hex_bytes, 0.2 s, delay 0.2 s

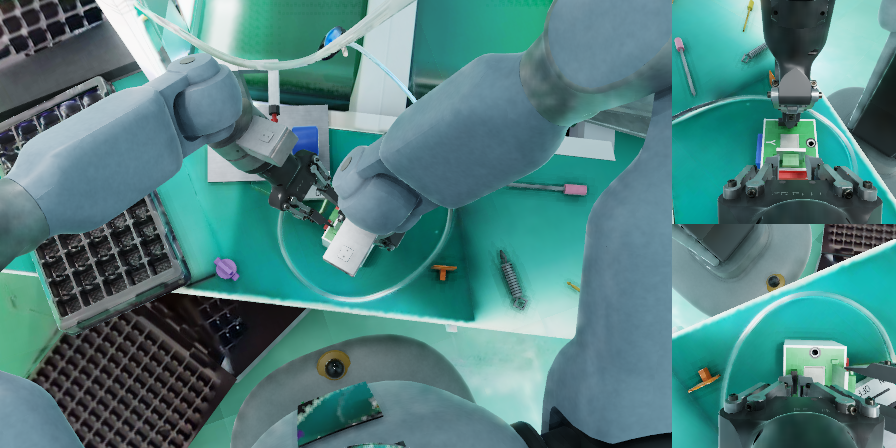R 48 1041 176, 0 100 0, -86 0 51, 7. L -4 1026 205, 52 79 -31, -51 0 -86, 29. Camera 1129, 0 98 18, 100 0 0

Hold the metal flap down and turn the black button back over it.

800800800800800800FFF8337F7865800800800B7D
